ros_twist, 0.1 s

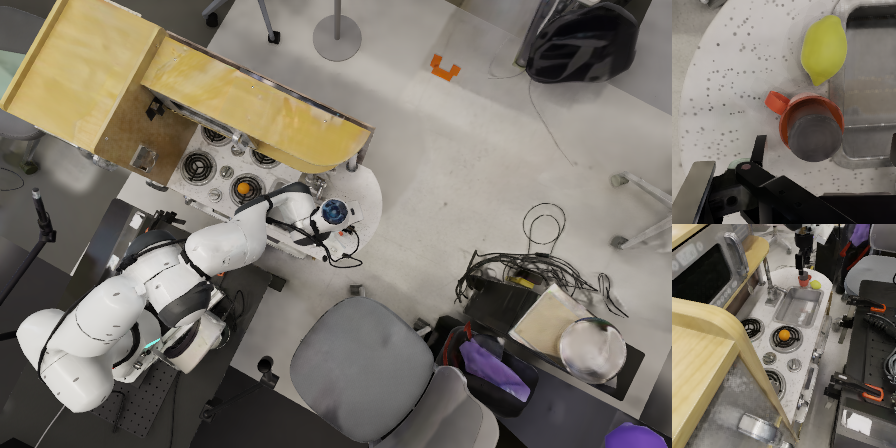R 602 -369 86, -2 1 -100, -1 100 1, 88. Camera 485 -434 1467, 9 4 -100, 47 -88 1

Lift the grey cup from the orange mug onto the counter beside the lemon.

twist: {linear: {x: 0.002, y: -0.002, z: -0.035}, angular: {x: 0.00, y: 0.00, z: 0.00}}
gripper: {position: 0.088}
